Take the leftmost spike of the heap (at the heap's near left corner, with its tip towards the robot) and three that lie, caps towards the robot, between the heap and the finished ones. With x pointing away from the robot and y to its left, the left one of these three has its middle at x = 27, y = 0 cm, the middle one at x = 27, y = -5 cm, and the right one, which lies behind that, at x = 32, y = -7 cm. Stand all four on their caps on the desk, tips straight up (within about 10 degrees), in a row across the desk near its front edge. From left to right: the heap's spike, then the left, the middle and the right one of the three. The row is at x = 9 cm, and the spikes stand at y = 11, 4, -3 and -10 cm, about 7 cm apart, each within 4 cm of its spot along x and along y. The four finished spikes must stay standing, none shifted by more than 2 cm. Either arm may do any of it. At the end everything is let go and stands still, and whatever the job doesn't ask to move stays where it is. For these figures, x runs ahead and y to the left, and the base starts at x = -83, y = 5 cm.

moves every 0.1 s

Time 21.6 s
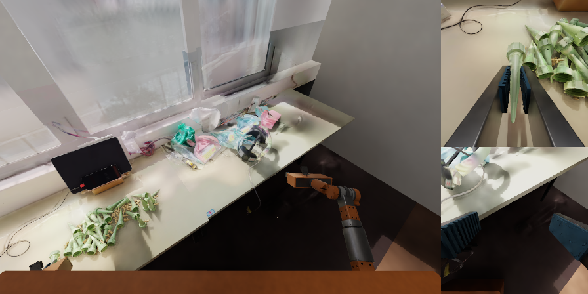C545 R597686389499567574600501500088e602649256 L347693288459573554579500561012e404632175 E500545

L524487500478497484490
L524490502479497483490
L525490504480496483490
L524490504479496483490
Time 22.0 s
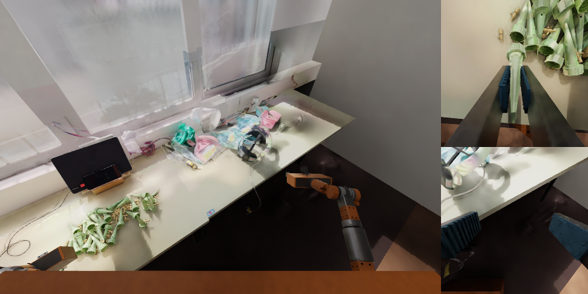C545 R597686389499567574600501500088e602649256 L359690286481596522575500566012e381638194 E500545

L523491504480496482490
L523492502480495481490
L523495503480495481490
L523498503480495480490
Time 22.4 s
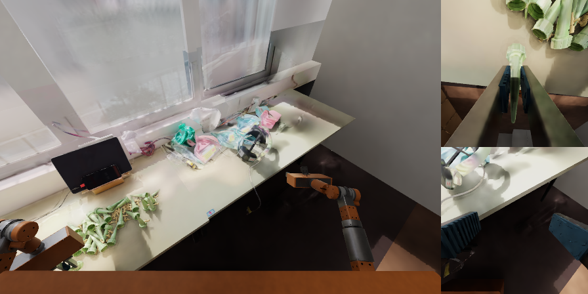C545 R597686389499567574600501500088e602649256 L370688286511599489571500570012e373643221 E500545

L523505502481497480490
L522510501481498481490
L518512500484498484490
L514514500488499487490
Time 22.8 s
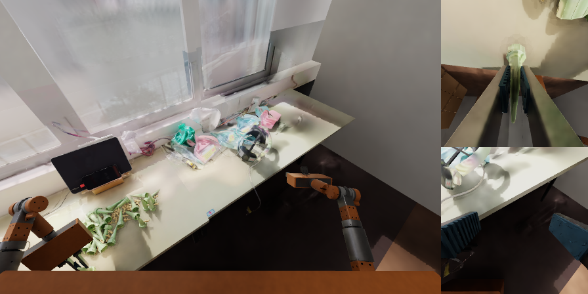C545 R597686389499567574600501500088e602649256 L378692285536586465569501573011e372644237 E500545

L510511499491500491490
L506507500495500495490
L503504500498500497490
hold
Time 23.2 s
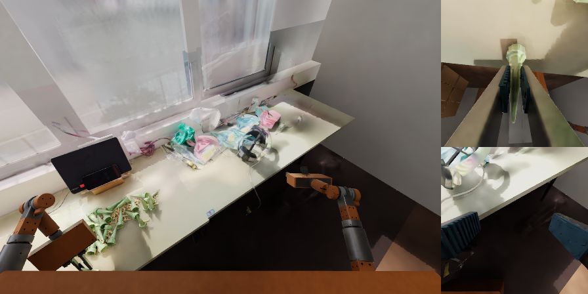C545 R597686389499567574600501500088e602649256 L381695285542581459569501573011e372643241 E500545

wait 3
L500502500
L500504500
L500504500
L500505500
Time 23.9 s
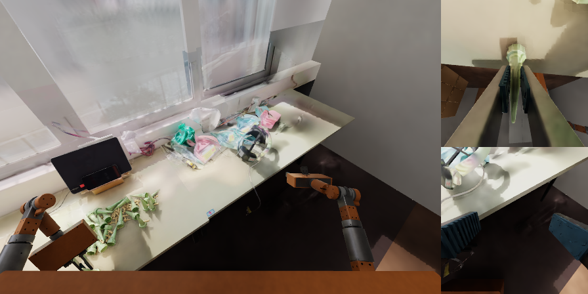C545 R597686389499567574600501500088e602649256 L381696285543581459569500573011e372643241 E500545

L500504500
L500504500
L500505500
L500500500
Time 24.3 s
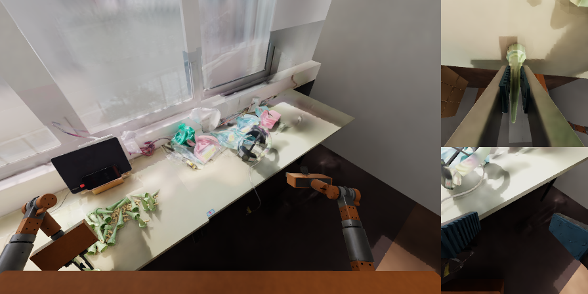C545 R597686389499567574600501500088e602649256 L381696285543580459569500573011e372643242 E500545

L500500500
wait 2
L500500500500500500531
L500499501500500500531
L500500500500500500523
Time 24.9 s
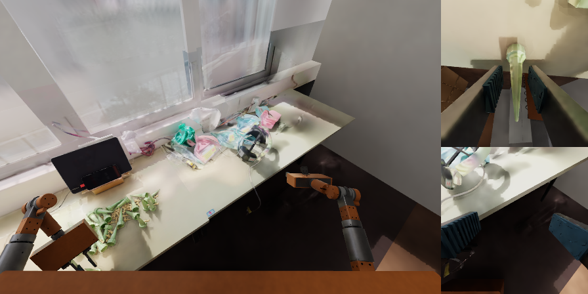C545 R597686389499567574600501500088e602649256 L381696285543581459569500573036e372643242 E500545

L500500500500500500511
hold
hold
L498496502
L496491504501500501500
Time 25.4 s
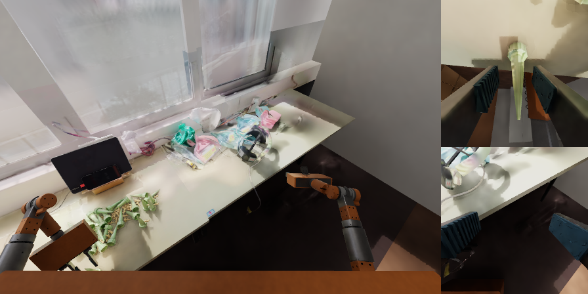C545 R597686389499567574600501500088e602649256 L381695285543581459569501572041e372643242 E500545

L493484511502501502500
L491478516503501503500
L493478528505504505500
L496480537507508506500
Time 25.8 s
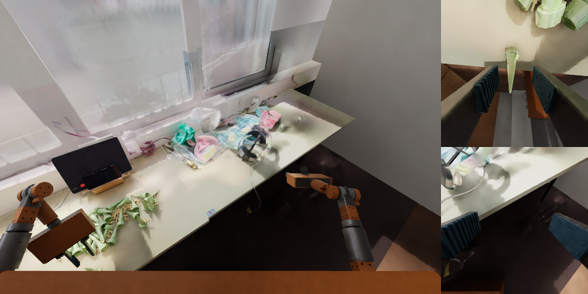C545 R597686389499567574600501500088e602649256 L378688292538584461571500570041e370642248 E500545

L503488547509511507500
L508497554511514508500
L513503555512516508500
L515508554512516508500
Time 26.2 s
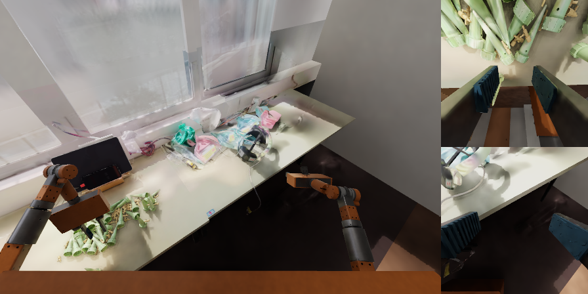C545 R597686389499567574600501500088e602649256 L381686317517594471585500552041e370638263 E500545

L514514545511513505500
L512519536509511503500
L509521523505507502500
L507521514503504501500
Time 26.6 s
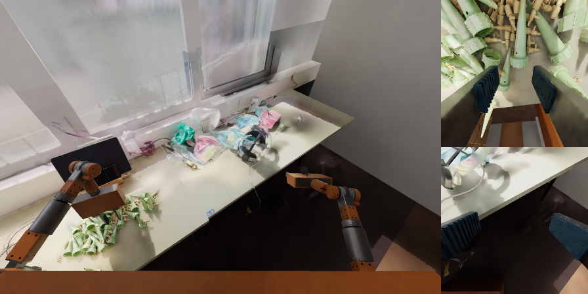C545 R597686389499567574600501500088e602649256 L385693330510598480592499540041e372637269 E500545

L504517505
L502512500
L501507499
L500502500
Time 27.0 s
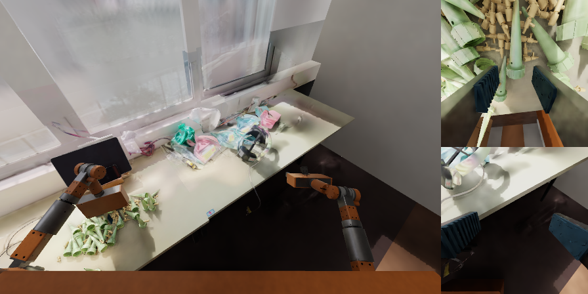C545 R597686389499567574600501500088e602649256 L386698333509598482592499539041e373637269 E500545

hold
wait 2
L501503499
L501506498499500499500
L501510496497500499500
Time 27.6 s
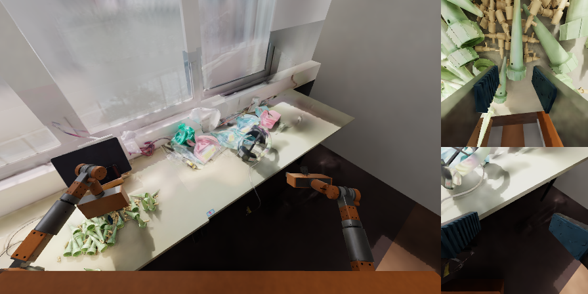C545 R597686389499567574600501500088e602649256 L386700332509598481592499539041e373638269 E500545

L502513495496500499500
L502514496497500499500
L501513497
L501508498
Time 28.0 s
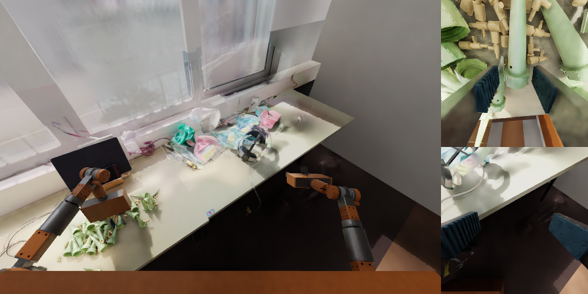C545 R597686389499567574600501500088e602649256 L387705330511597477592499539041e375638269 E500545

L501505499
L500503500500500499476
L500501500500500499476
L500500500500500500486
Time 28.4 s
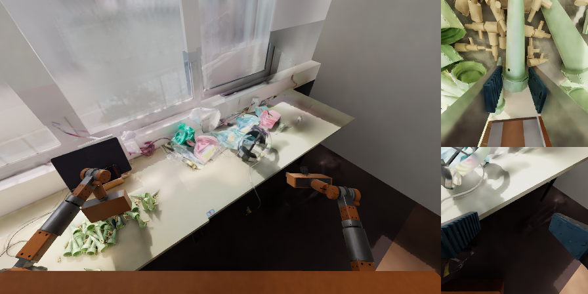C545 R597686389499567574600501500088e602649256 L387706330511597478592498538030e375638269 E500545

L500500500500500500489
L500501500500500500489
L500501500500500500489
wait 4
L500497500
L500493500
L499484501503498502490
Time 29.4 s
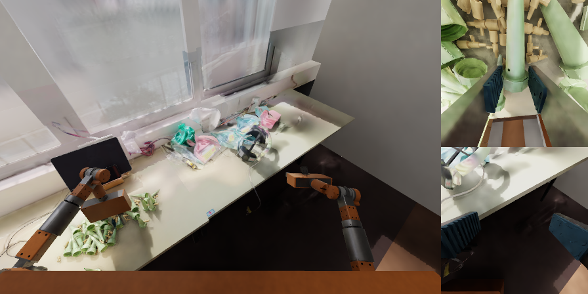C545 R597686389499567574600501500088e602649256 L387703330511597478592498539030e375638268 E500545

L498476501505496503490
L499471498508494505490
L500467496512492506490
L503471491516490508490
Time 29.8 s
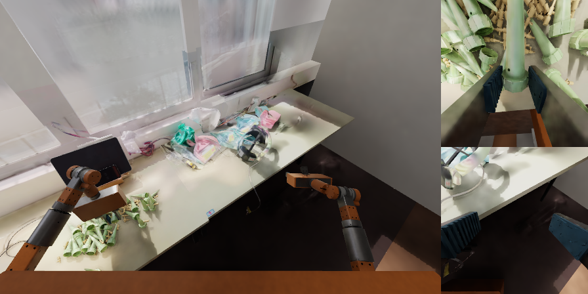C545 R597686389499567574600501500088e602649256 L386690330503600495587500549030e376641260 E500545

L503478485517488511490
L506486478519488512490
L508495473519487513490
L510500468518487515490
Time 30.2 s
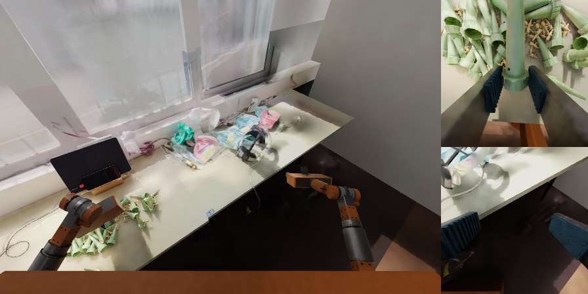C545 R597686389499567574600501500088e602649256 L387684323484597519577500564030e381647241 E500545

L510501468517487516490
L512504467516489516490
L511506469516491518490
L509510472516494519490
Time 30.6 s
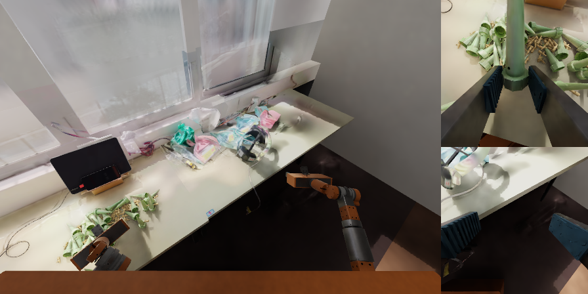C545 R597686389499567574600501500088e602649256 L391683310451577541563498578030e393649213 E500545

L510517472515498519490
L508523475514503519490
L506527478515506519490
L505529480516508519490
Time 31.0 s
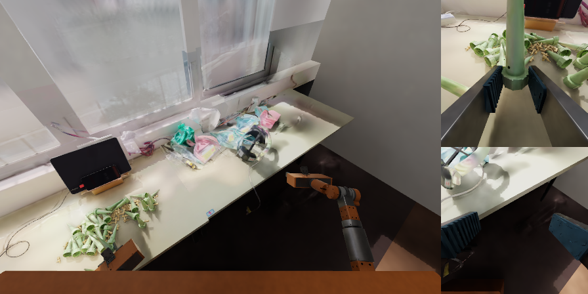C545 R597686389499567574600501500088e602649256 L394691302436551557565497576030e396645197 E500545

L503530483515509518490
L503525487513508515490e494503508
L503520490511506511490
L502514494508504507490
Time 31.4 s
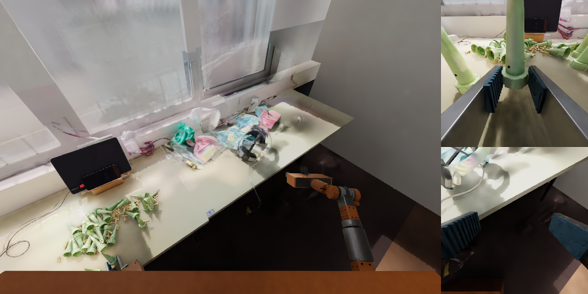C545 R597686389499567574600501500088e602649256 L395702294435521573574499567030e394645198 E500545

L501508497505503505490
L500504499502502503490
L500502500
hold
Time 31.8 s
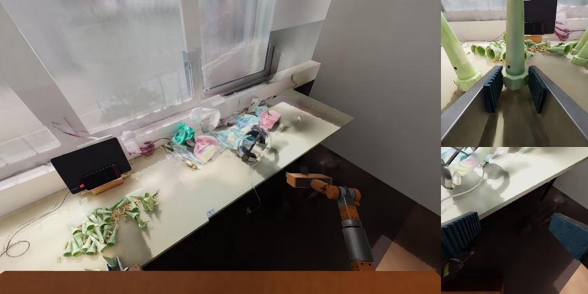C545 R597686389499567574600501500088e602649256 L395704294435516575576500565030e394645200 E500545

hold
L500502500
L500504500
L500505500
L500505500
L500504500
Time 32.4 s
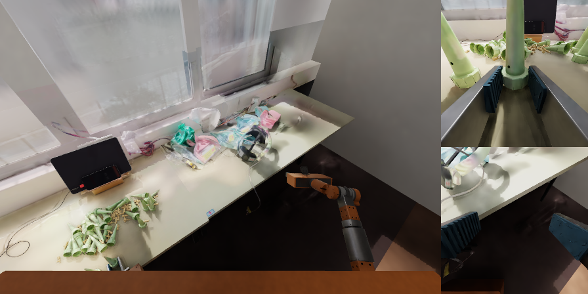C545 R597686389499567574600501500088e602649256 L395705294436516575576500565030e394646200 E500545

L500504500
L500504500
L500505500
L500500500
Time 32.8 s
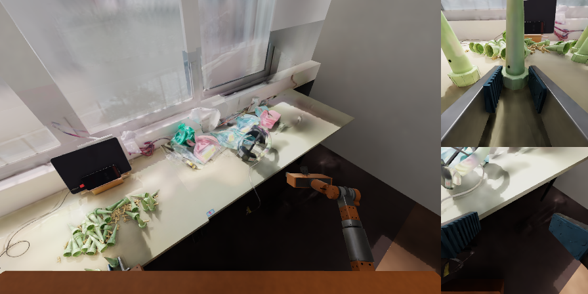C545 R597686389499567574600501500088e602649256 L396706294436515575576499565030e395646201 E500545

L500500500
L500503500
hold
L500500499500500500515
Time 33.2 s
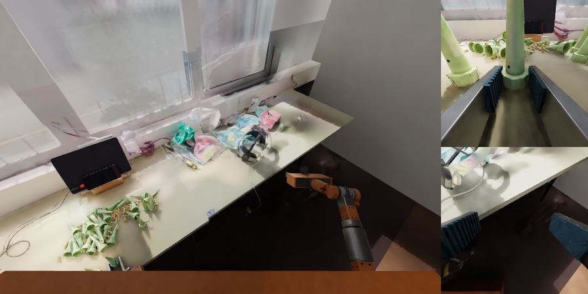C545 R597686389499567574600501500088e602649256 L396706294436515575576499565030e395646201 E500545

L500499499500500500515
L500500500500500500509
hold
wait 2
L500495500499500499500
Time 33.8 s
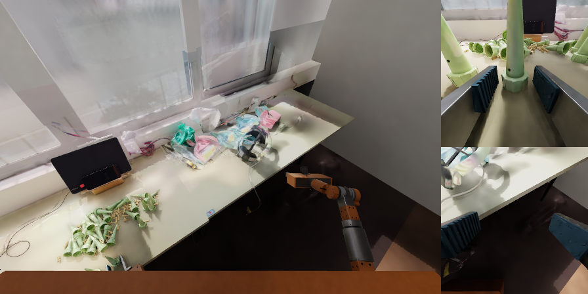C545 R597686389499567574600501500088e602649256 L396706294436515575576499565043e395646201 E500545

L500490499498499498500
L502480499497498497500
L502472497495497496500
L502464498493496493500
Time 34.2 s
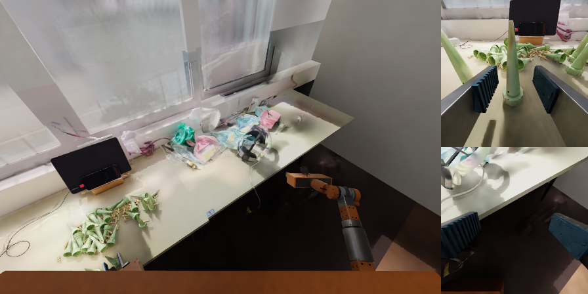C545 R597686389499567574600501500088e602649256 L396697295434522572574499568043e393644196 E500545

L502459499491495491500
L502463504489494488500
L502468510488493486500
L501478517487492484500
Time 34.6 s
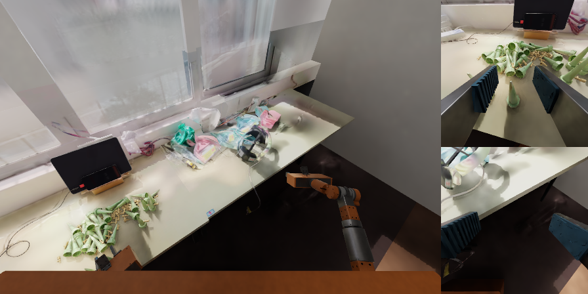C545 R597686389499567574600501500088e602649256 L397681296435549558567500574043e398643193 E500545

L500486524486491482500
L500492530486490480500
L500495534486490479500
L500497538486492478500
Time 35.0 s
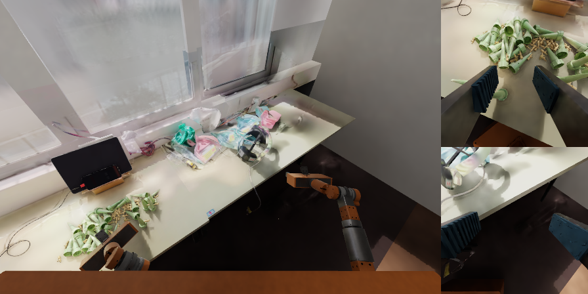C545 R597686389499567574600501500088e602649256 L396679306445575537557501582043e411650210 E500545

L500497541488493478500
L500498541488493478500e521502585
L500500542488493478500e515494584
L501502541489493477500
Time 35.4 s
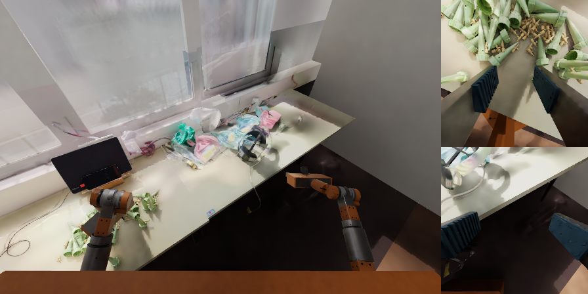C545 R597686389499567574600501500088e602649256 L397681324478597511547500588043e419651249 E500545

L501503540489494476500
L500507536490494478500
L501513531491495480500
L501520522492497484500
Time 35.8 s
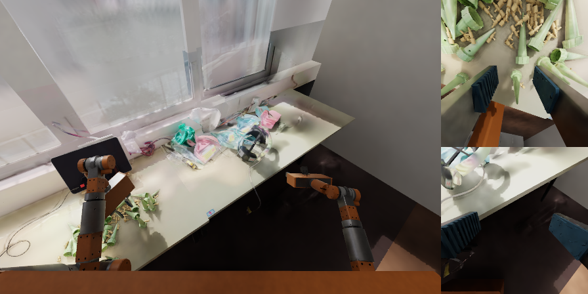C545 R597686389499567574600501500088e602649256 L399686338510599495541500591043e417643273 E500545

L502525515494498486500
L502526508496498490500
L501524503497499494500
L502518500497500495500
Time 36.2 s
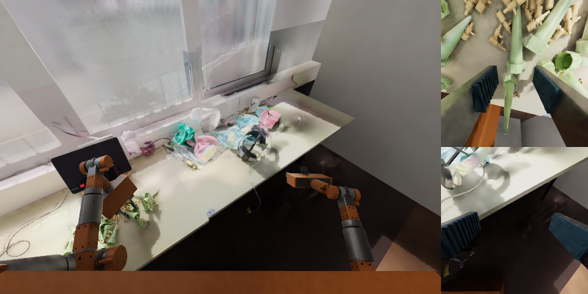C545 R597686389499567574600501500088e602649256 L400697340524596489539500592043e413641278 E500545

L501512499498500497500
L501506500
hold
hold
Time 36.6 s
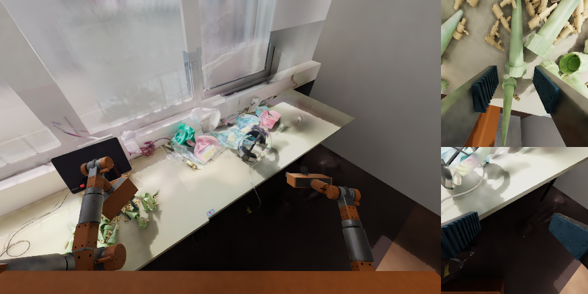C545 R597686389499567574600501500088e602649256 L400699340526596488539501592043e412641278 E500545

hold
L500504500
L500509500
L502514500
L502517499499500499500
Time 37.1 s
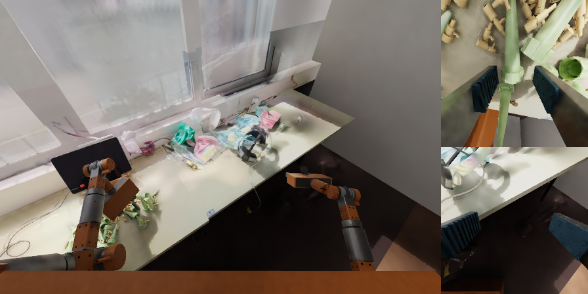C545 R597686389499567574600501500088e602649256 L401703341526596489539500592043e412641278 E500545

L501513499
L501507499
L500504499500500500474
L500502500500500500474
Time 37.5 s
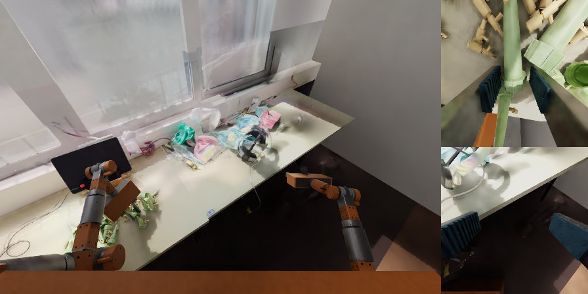C545 R597686389499567574600501500088e602649256 L401705341527596489539500592032e412641278 E500545

L500500500500500500483
L500500500500500500489
L500501500500500500489
L500501500500500500489
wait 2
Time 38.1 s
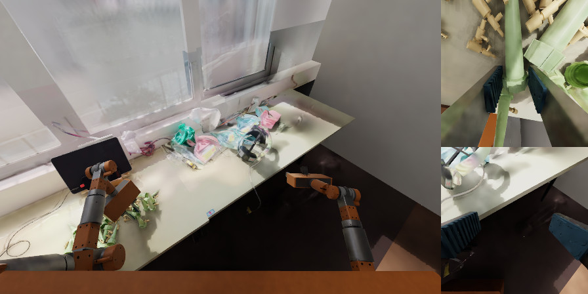C545 R597686389499567574600501500088e602649256 L401705341527596489539500592030e412641278 E500545

hold
hold
hold
hold
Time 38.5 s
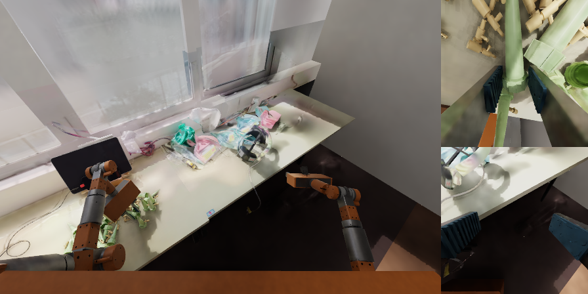C545 R597686389499567574600501500088e602649256 L401705341527596489539500592030e412641278 E500545

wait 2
L500499500
L500498500
L500495500
L500492500
L499483500501501502490
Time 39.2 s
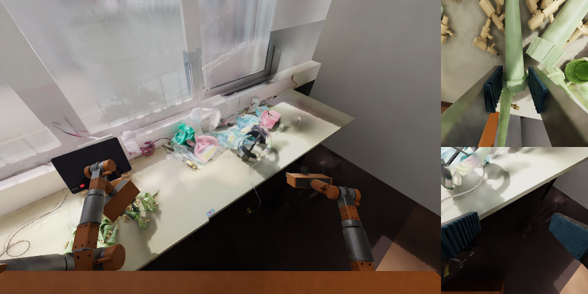C545 R597686389499567574600501500088e602649256 L400703341526596488540500592030e412641278 E500545

L498476500502501504490
L499469500504502506490
L499463498505503509490
L500466493507503513490
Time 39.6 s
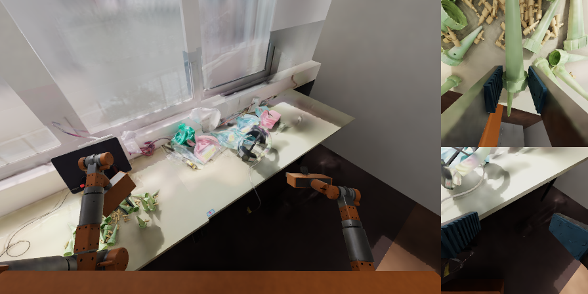C545 R597686389499567574600501500088e602649256 L399688340514599494543500591030e415642275 E500545

L502469488509504517490
L506479480510505520490
L509488475512505521490
L512495470513505522490
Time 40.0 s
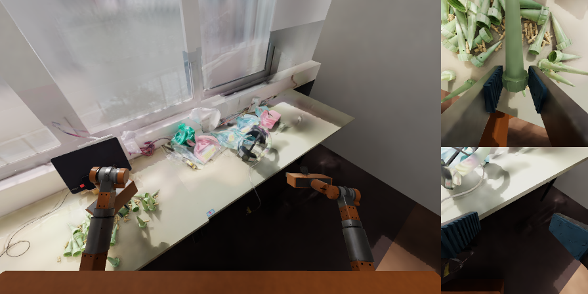C545 R597686389499567574600501500088e602649256 L400679332481598511548499588030e421648258 E500545

L513500466513506523490
L512502466513506523490
L513505467514506522490
L511513469515508522490
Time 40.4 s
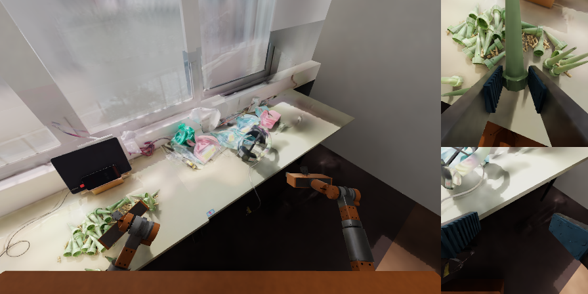C545 R597686389499567574600501500088e602649256 L406678321454583532555497584030e422652230 E500545

L512521470514509521490
L508528473514508521490e476490443
L505534476515509521490
L505536479516510520490
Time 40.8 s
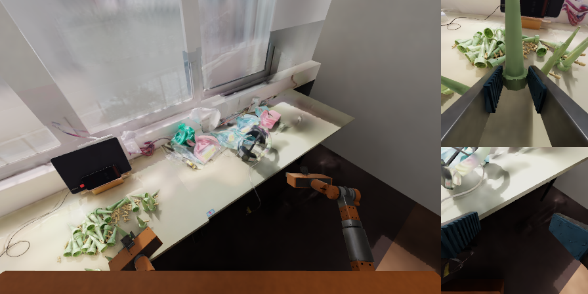C545 R597686389499567574600501500088e602649256 L409690310435549559566497575030e411649205 E500545

L504538482516510519490
L503533485513508515490
L503525489511506512490
L502517494508504508490
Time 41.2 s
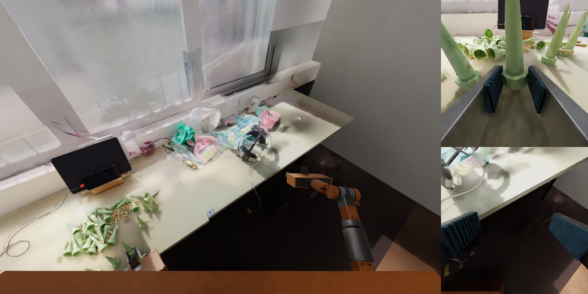C545 R597686389499567574600501500088e602649256 L410703303435522573574499567030e406649205 E500545

L501512496505503505490
L501505499502501502490
hold
hold
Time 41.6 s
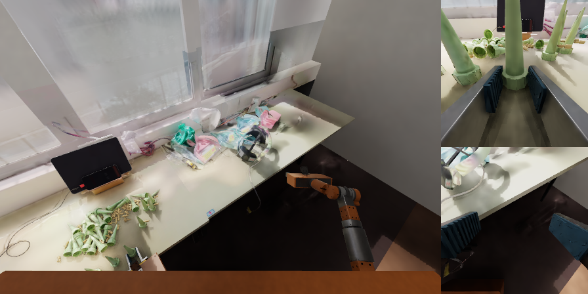C545 R597686389499567574600501500088e602649256 L410705303436518574576500565030e407649207 E500545

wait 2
L500502500
L500503500
L500504500
L500504500
L500504500
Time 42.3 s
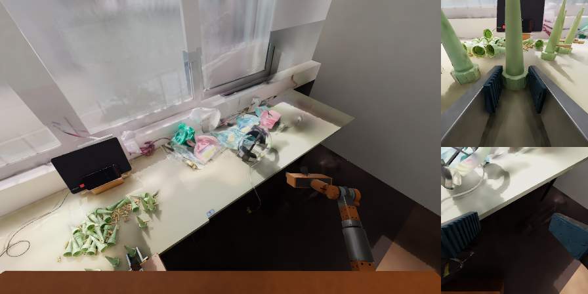C545 R597686389499567574600501500088e602649256 L411706303436517575576499565030e407650208 E500545

L500500500
L500500500
hold
hold
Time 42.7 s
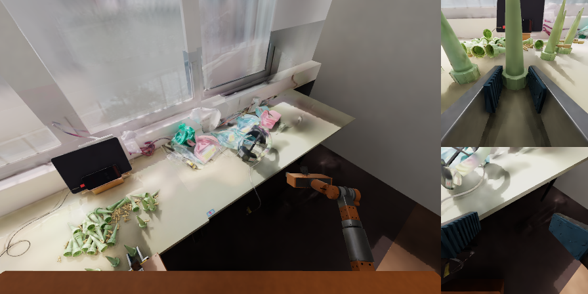C545 R597686389499567574600501500088e602649256 L411706303436517575576499565029e407650208 E500545

L500500500500500500515
L500499500500500500515
L500499500500500500509
hold
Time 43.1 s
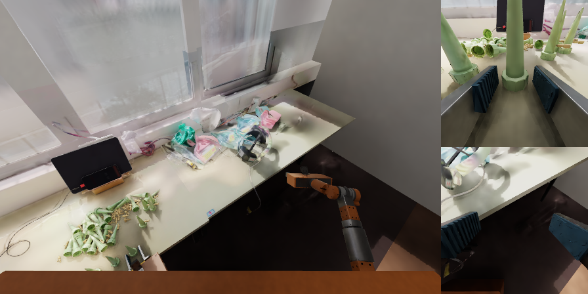C545 R597686389499567574600501500088e602649256 L411706303436517575576499565043e407650208 E500545

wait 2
L500495499499499499500
L500491499
L501480499497498497500
L502471497495498495500
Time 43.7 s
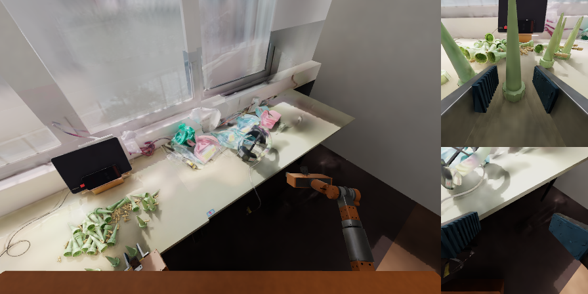C545 R597686389499567574600501500088e602649256 L411699304435523572574499567043e407649205 E500545

L502463498493497493500
L501458499491495491500
L499462505489493488500
L497467511488492486500
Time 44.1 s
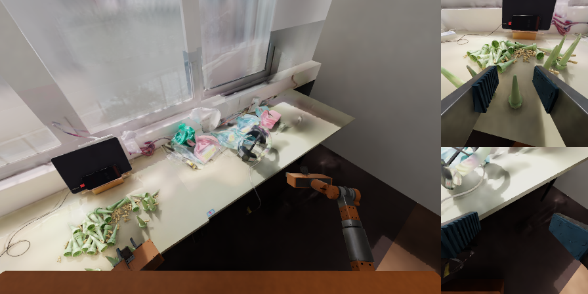C545 R597686389499567574600501500088e602649256 L411683304434544562569500573043e410647199 E500545

L493477519487492484500
L491484526486491482500
L489491532486493481500
L488495537486495479500
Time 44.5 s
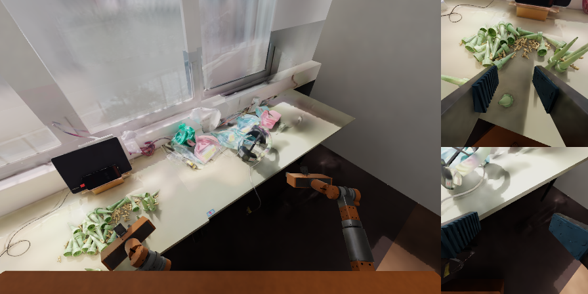C545 R597686389499567574600501500088e602649256 L407679314445573541560501580043e423650215 E500545

L488496541486499479500
L485496542486503480500
L485497543485507481500
L484498544486509482500
